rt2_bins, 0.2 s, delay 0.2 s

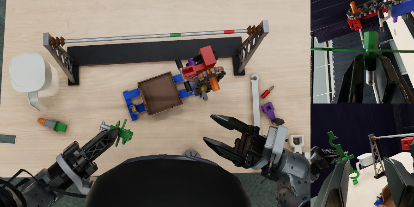R 178 -80 208, 39 88 27, 91 -32 -27, 38. L 174 96 188, 67 -74 -6, 19 25 -95, 14. Camera 109 20 821, 18 0 -98, 2 -100 0

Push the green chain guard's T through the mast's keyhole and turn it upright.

0 128 128 128 128 128 128 134 133 109 133 122 113 117 255
